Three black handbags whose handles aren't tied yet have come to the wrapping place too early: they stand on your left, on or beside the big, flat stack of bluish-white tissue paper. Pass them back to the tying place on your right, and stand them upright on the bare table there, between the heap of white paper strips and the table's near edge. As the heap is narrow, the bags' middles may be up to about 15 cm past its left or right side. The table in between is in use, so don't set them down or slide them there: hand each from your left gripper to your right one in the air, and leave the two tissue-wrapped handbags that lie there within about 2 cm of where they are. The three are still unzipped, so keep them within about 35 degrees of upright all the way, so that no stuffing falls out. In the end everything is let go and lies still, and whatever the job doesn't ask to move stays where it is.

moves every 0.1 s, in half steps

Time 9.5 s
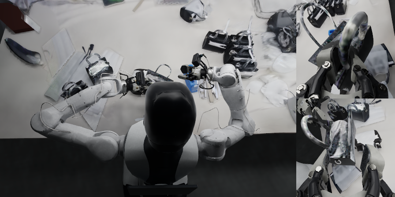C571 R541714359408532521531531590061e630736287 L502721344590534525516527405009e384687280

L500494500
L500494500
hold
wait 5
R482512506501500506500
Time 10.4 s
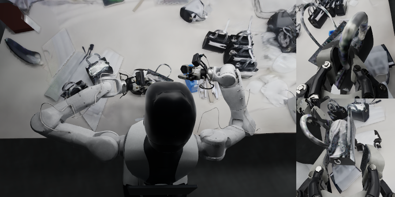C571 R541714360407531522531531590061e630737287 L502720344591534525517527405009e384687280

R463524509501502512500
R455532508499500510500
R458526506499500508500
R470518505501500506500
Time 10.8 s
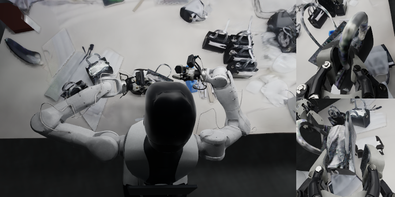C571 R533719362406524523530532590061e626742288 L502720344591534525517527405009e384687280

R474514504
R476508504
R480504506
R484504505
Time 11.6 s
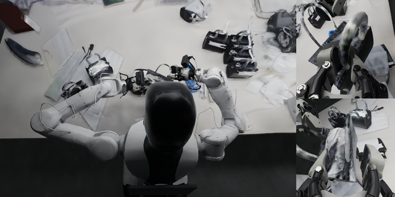C571 R527721363405524522529532590061e622744290 L503720344591534525517527405009e384687280

R488502503
R494502503498500500460
R498502502498500500460
R500502502500502500460
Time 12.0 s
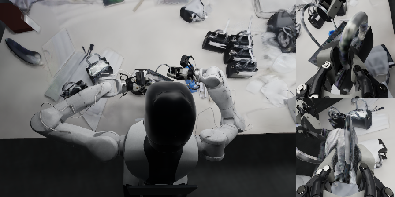C571 R526721363405523522529533590023e622745291 L503720344591534525517527405009e384687280

R500502500500500500471
R500502500500500500484
R498500498500500500494
R498500498500500500494
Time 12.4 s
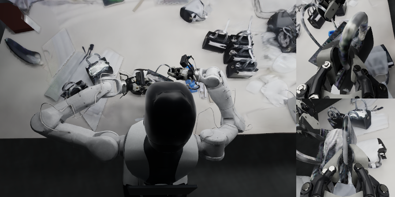C571 R526722364406524523530532590007e622745291 L503720344591534525516527405009e384687280

R500498498500500500494
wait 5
L500502502500500500540
L500502502500500500540
L500504498500500500536
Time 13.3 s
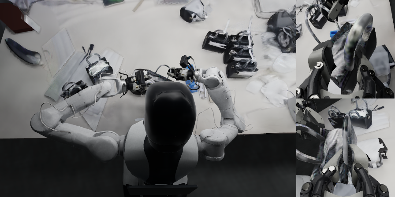C571 R525722363406524522529533590007e622745291 L502720345591533526517528406043e384687280

R503500506 L501506494498502500516
R503500506 L501504494498502500505
R500498504
hold
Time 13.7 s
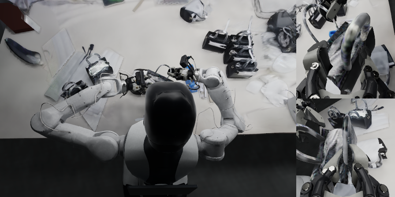C571 R526722363406524523530533590007e622745291 L503720345591533526517527405053e384687279

hold
L484496495
L469490491
R518504496500504500494 L445484491502496500500
R535508491500506500494 L429482488
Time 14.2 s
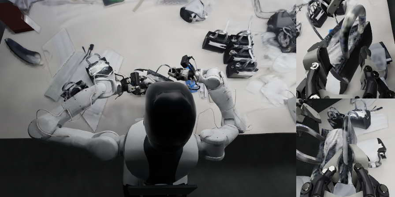C571 R528722363406524524531532589007e624744288 L495719342591533525516527405053e382690271

R561516483498512498494 L416502503504484500500
R578518477498516496494 L411522518508474501500
R596524473497518494494 L410540522508470501500
R604528471497518494494 L412548524510466501500
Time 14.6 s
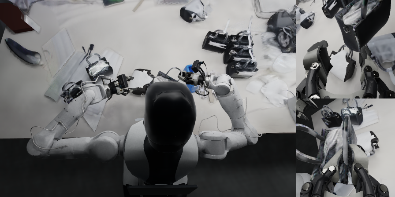C571 R544724358409525534541532585007e633740272 L476724346584533543533534412053e380698254

R606532469497520494494 L412552524508466499500
R606532469495520494494e497518396 L412552524508466499500
R605532467495522494494e472548408 L410552526508466501500
R606528469498522496494 L410554524508466501500
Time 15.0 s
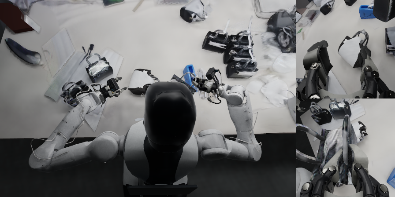C571 R566730352416529546554531578007e632742252 L458734351571529565552541425053e382704240

R599530463498524496494 L408554526508466499505e516528452
R593534460498526498494 L410556526508466499505e515528461
R582542453498526498494 L410550528510466501500
R576548447498528498494 L410552526508466501500
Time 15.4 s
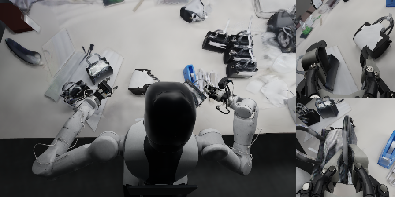C571 R584737344427531561568531567007e620750235 L440744357552524582568546443058e384708233

R565556438498532498494 L410556526508468501500
R558562433498534498494 L412558526506468501500
R550566427498534500494e380502396 L417560533504472502500
R547570424498536502494e367492407 L423558539502474500500
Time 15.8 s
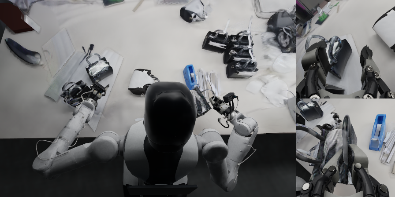C571 R596749330444531576582530548007e598754216 L422756364532520592579549462058e383708237

R545572422496536502494 L426562547500478500500
R543570422498536502494 L432562550498480502500
R529566437498530500494 L438558548496484502500e485460604
R516566450498524502494 L451546538496488502500e497504554
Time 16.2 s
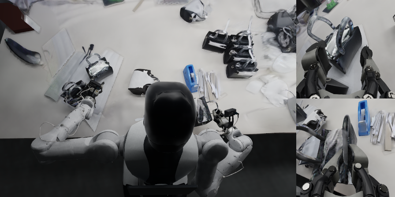C571 R603764316463532587591530528007e572753207 L410768372520521596584547472058e380704253

R504536476500512502494 L462528527498492504500
R497526488500506502494 L474516528500492500500
R491526493502504500494e474492496 L476512528502492498500
R493520495e483490493 L485506517
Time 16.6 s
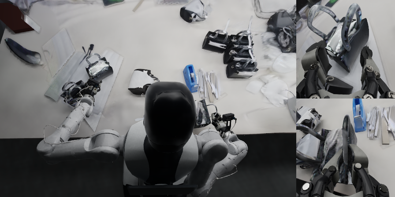C571 R603770313468532589593530523007e563752207 L405773377515522596584548476058e381713252

R494508497 L495500507
R496502498 L498496502
hold
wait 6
R502522502 L502512524
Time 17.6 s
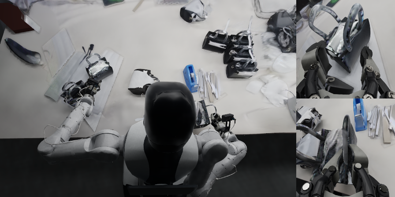C571 R603771313467532589593530523007e563752207 L404773378515522596584548476058e382715252

R502540502 L506520544
R504534504 L505512538
R502522504e517490486 L503504534
R500522502e524482478 L505508532
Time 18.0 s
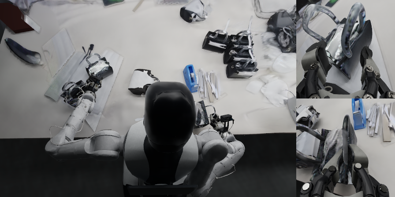C571 R603777314468531589593530523007e563752207 L405776385515522596585548476058e385725254

R500524498 L505506530500500500500
R500518498 L504504526
R500512500 L502504518
R500510500 L503504514
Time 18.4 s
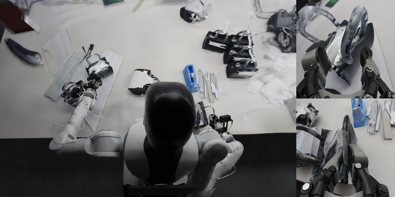C571 R603780314467532589592530523007e566750205 L406777390515522596585548476058e387730257

R502508500e523482482 L503504512
R500508498e526478480 L503504514
R498510496 L503504514
R500510498 L503504514
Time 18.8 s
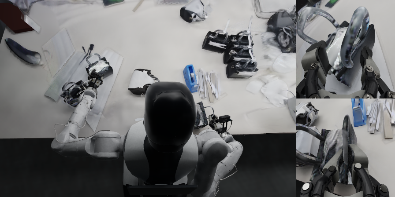C571 R603782313467532589592530523007e569747202 L406777392515522596585548476058e388732259

R502504500 L503502510
R502502500500500502540e521484488 L502502504498500500460
R500500502500500502540e521484486 L502502500498500500460
R500508496496500498537 L504500500500502500460
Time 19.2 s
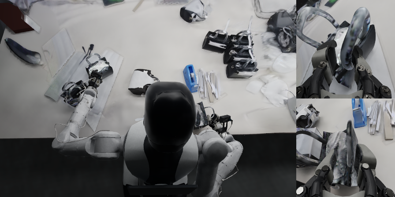C571 R603781314467531589592531523040e571746201 L406777393515523596585548476019e388732259

R502508496498500498517 L502500500500502500474
R502506496498500500506 L500500500500500500488
R504504498 L498500500500500500492
L498500500500500500493
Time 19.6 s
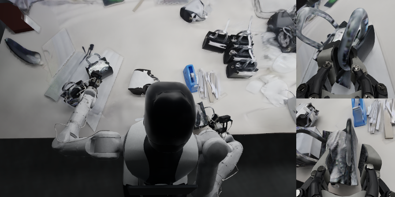C571 R603782314467531589592531523052e571746201 L407777393515523596585548476007e388732259

L500500500500500500494
L500500500500500500494
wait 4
R503492492 L500486500
R508484481 L500474500502500500495
R511470467 L500450502
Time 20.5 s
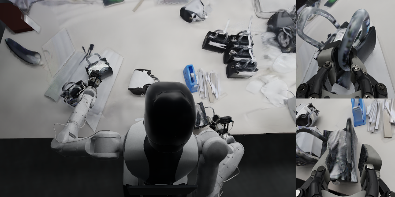C571 R604780311467531589592532523052e573742199 L406775392515524596585547475005e387730259

R514458459502498500500e529430459 L502432504506502499495
R511434467506492501500e552414457 L512414503508506497496
R504418476508486503500 L522412500503508494496
R497408492510484503500 L542412496499514490497
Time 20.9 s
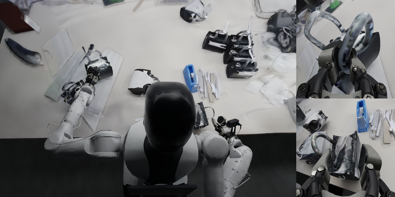C571 R606764306461524589590532530052e582728192 L409761392519522596585544472004e383722258

R494412503510484505500 L554412493499520488497
R482430528508484505500 L561414491497522486497
R474452544504484504500 L563416490495522484497
R464466569504486504505 L569422486497524486497e494476501
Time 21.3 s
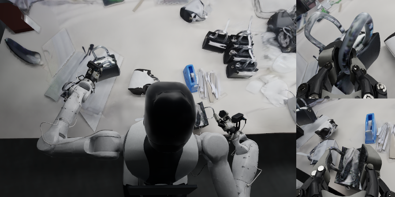C571 R604751313452518586585533540052e597718193 L421746390536524590584533458004e381712258

R457482586502486504505 L571430484497526488497e496484500
R444482589502484504506e577550553 L574440477497526490497
R439480588502482502500e576552562 L578444473499526494497
R435468582504480500500 L585454466502526496497
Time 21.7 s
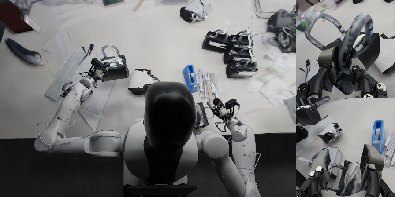C571 R594748331444517581580534548059e614724204 L436736385553524581577526442004e380709258

R428464575502476498500 L587464462502526498497
R419458563500472496500 L589470458502528498497
R415456558499470494500 L591470458504528498497e505524506
R414452554501470492500 L591472458504528498497
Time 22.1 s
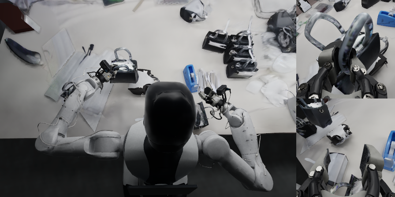C571 R578740344431520569571533562059e631723223 L453732376568524569564526428004e381711260

R416450554501468490500 L592470456502528498497
R416450552499468490500 L590470456502528498497
R416450554499470490500e550452638 L592468456504528496497
R416450554499470490500e535436644 L592470456504528496497
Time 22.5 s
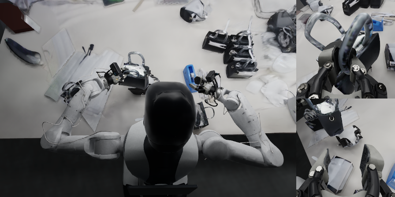C571 R561730355419525552558530576059e642715249 L470728367580524555549526417004e382718264

R418452553499470490500 L592470454502528498497
R419452555501470490500 L592468454502528498497
R418454553501470490500 L592466456504528498497
R428460548499474490500 L583470459504526496497
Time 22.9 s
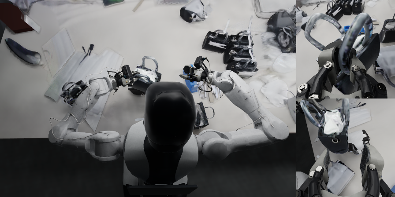C571 R545721366411530534542527586059e642698276 L488724359589524539533526409004e386725272

R436462544499476492500 L575474461502524496497
R453474534499482494500 L556480471502518498497
R466482525499488494500 L542480478502514498497
R485492511500494496500 L523486488502506498497
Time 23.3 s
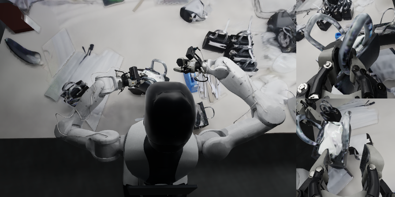C571 R536716372409534524533526590059e636688290 L497722354593524529523526406004e390729278

R494496505 L510490495
L504492498
L504492496
L504492496
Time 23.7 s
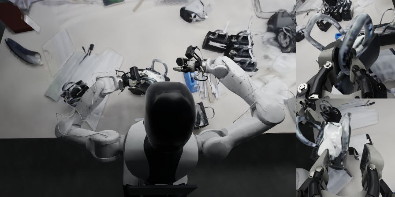C571 R536716372409535523533526591059e635687291 L498722354593524529523526406004e390729278

L504492496
L502494498
L502496498
hold
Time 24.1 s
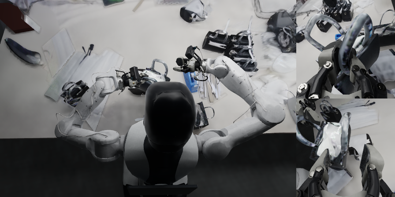C571 R536716372409535523533526591059e635688291 L498721353593523529523527406004e390729278

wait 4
R484518495497506506500
R469534491495512512500
R461544487493510511500
R463538491495508508500
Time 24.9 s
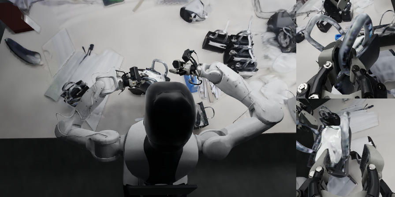C571 R530721372409529529538531587059e635690292 L498721353593523529523526406004e390729278

R471526492497504506500
R476520498
R478512504
R480510506
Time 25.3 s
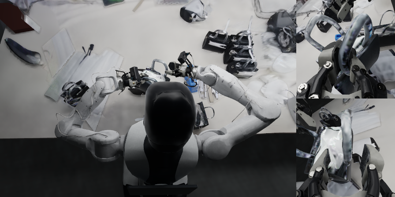C571 R525724372408527530538533586059e634690295 L498721353593523529523526406004e390729278

R484506505
R488504505
R490502505
R490502505
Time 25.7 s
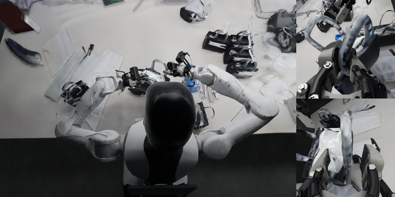C571 R522725372408527530538533586059e632690297 L498721353593523529523526406004e390729278

R488502505
R488502505
R492502503
R496500502500502500460
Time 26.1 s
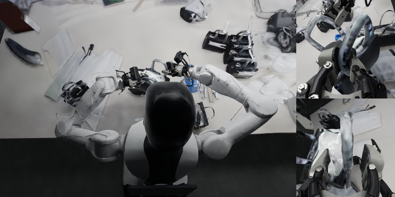C571 R521726373409527530538533586053e631689299 L498721353593523529523526406003e390729278

R500500502500502500460
R500498500500500500460
R500498500500500500472
R498496498500500500484
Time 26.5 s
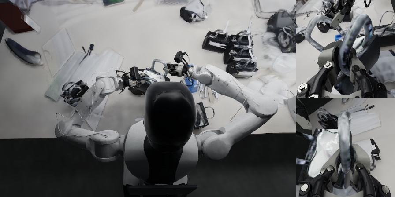C571 R521726373409528530539533586013e631689299 L498721353593522529523526406003e390729278

R498496498500500500487
R498496498500498502489
R498498498500498502489
R498498498500500500489 L500504502
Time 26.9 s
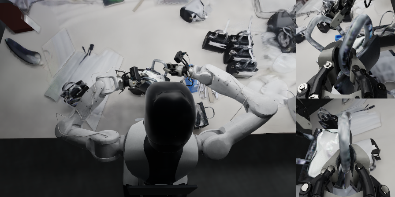C571 R521726373409528530539533586012e631689299 L498720353593522529523527406003e390729278

L500504502
hold
hold
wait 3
L500504500500500500540
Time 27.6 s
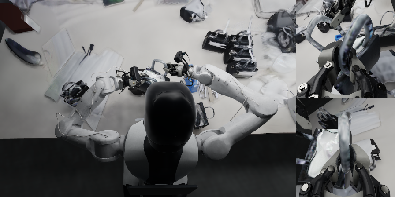C571 R521726373409528530539533586012e631689299 L498720353593522529523527406008e390729278

L500504500500500500540
L500504500498500500540
R505498508 L500502500498500500521
R505498506 L500500500500500500508
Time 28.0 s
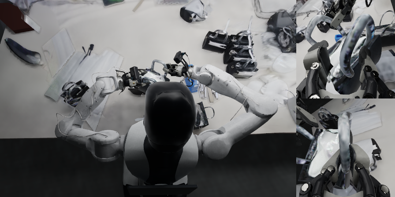C571 R520726373409528530538533586012e631689299 L498721353593523529523526406053e390729278

R502498504
hold
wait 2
L486498495
L471496490
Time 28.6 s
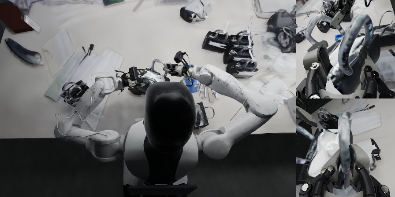C571 R520726373409528530538533586011e631689298 L497721353593522529523526406053e389728276

R518500500500502500490 L451500490
R536498501502506500490 L439504489500498502500
R564498500502510498490 L426520504500488500500
R582498499500512496490 L423534517500482500500
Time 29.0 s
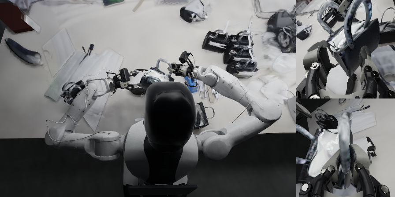C571 R530725373411528535543532584011e635692291 L484722352592521533527527408053e383719267

R600496501500516496490 L422546521498480500500
R608494501502516496490 L420546525498478500500
R613492502502516496490 L420550525498478500500
R613492502502518496490 L422550523498480500500
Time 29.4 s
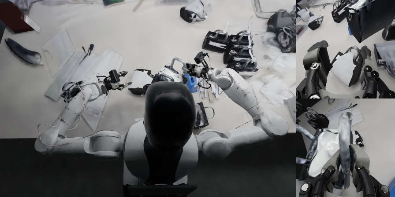C571 R552724374416531545554530579011e642698276 L468729357586519547541527413053e380710257

R613492504502518496490 L421548517498480498500e500504460
R613492502500518496490 L419542515498478498500e510544451
R613490502502518496490 L418536507496478496500
R611490502504518496490 L418530503496478496500
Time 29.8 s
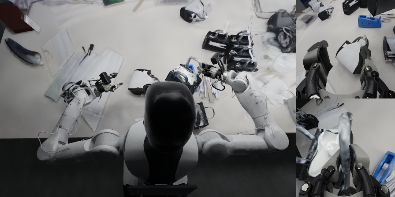C571 R575723374424534555564528572011e644706263 L452737360579518558554525420053e382716247

R612496498502520498490 L417526497496478496500
R612500492502522498490 L417522491496480496500
R609508484502526498490 L414520481494480497500
R607510481500526498490 L414518477492480497500
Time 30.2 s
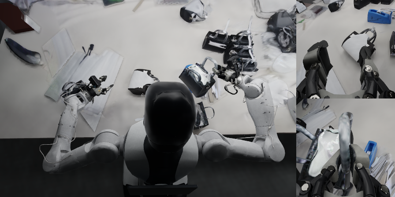C571 R598724372435536567576526560011e643716252 L436741357571519568565521427053e387723236

R606516475500528500490 L413514471492480497500
R608518472502530500490e475562444 L413512469492480497500e517490446
R606522469500530500490e471562448 L413512469492480495500e516482450
R602520469500530502490 L415516467490480497500
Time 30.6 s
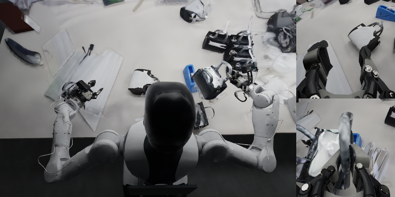C571 R620728366450536579587525543011e638726241 L419743351561521576575514436053e391722226

R602522467500530502490 L415514467490480497500
R601526465500530500490 L415512467492480497500
R591534458500528500490 L413514468492480497500e509472467
R578538451500524500490e461544463 L415514467492480497500e504464472
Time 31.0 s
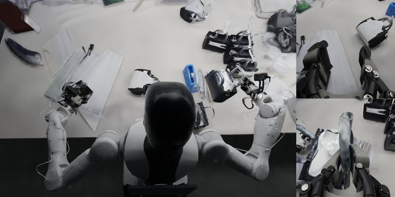C571 R640734358468535588594525524011e632734232 L402745344551524583584509446053e394720219

R561544442500518500490e455546464 L415516465490480497500
R549546439500514502490 L415514465490480495500
R534554429500512500490 L415518469492480497500
R523564420498508500490 L417522471492482499500e499474492
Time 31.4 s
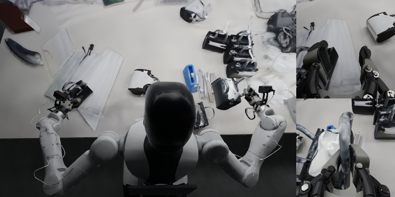C571 R649744344476535591596525515011e622742224 L385748338540528587591503458053e395716215

R513568415 L420530477494482497500e494474499
R508570413498504500490 L422538481494480499500
R508574411e434522458 L425548487496480500500
R506572411 L427552490498482500500
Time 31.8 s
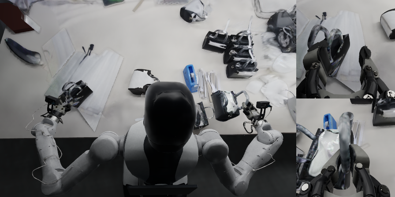C571 R651758326478535591596525514011e609746214 L369756334528530591595501470053e394714215

R504570429500506502490 L437550495500484498500e486498519
R501568446498510502490 L446544499500484498500e484492521
R493554470500508502490 L461540495496490500500
R493542485500506502490e471504489 L472530496498494500500
